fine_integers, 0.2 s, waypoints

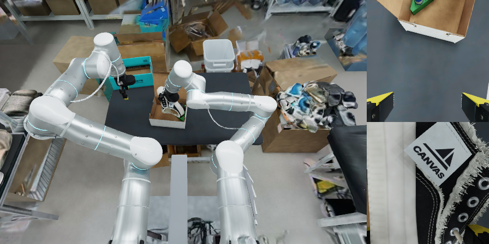R 751 136 215, 29 32 -90, -65 76 6, 80. L 739 392 270, 0 0 -100, -99 -12 0, 85. Camera -117 -18 1266, 53 2 -85, 0 -100 -2
75134,13649,21518,-9308,25634,2942,7996,73881,39233,26995,-23495,20801,39,8497

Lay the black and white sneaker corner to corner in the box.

75152,14169,21322,-9485,25463,3039,3873,73881,39236,26998,-23524,20792,24,8510
